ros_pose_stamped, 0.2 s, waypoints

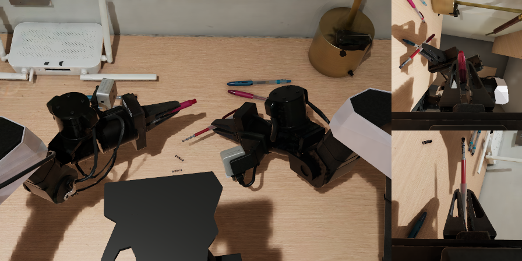R 368 -105 79, 51 69 -51, 52 23 82, 8. L 370 -19 166, 35 -93 -9, 14 -4 99, 10. Camera -11 7 851, 44 -8 -90, -13 -99 3
right_pose: {position: {x: 0.3684, y: -0.1054, z: 0.0793}, orientation: {x: 0.389, y: 0.779, z: 0.486, w: 0.083}}
right_gripper: {position: 0.0082}
left_pose: {position: {x: 0.3702, y: -0.0192, z: 0.1660}, orientation: {x: 0.717, y: 0.176, z: 0.081, w: 0.670}}
left_gripper: {position: 0.0103}

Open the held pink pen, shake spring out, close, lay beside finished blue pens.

right_pose: {position: {x: 0.3583, y: -0.0962, z: 0.0671}, orientation: {x: 0.378, y: 0.796, z: 0.463, w: 0.101}}
right_gripper: {position: 0.0000}
left_pose: {position: {x: 0.3704, y: -0.0185, z: 0.1659}, orientation: {x: 0.735, y: 0.060, z: 0.187, w: 0.649}}
left_gripper: {position: 0.0000}
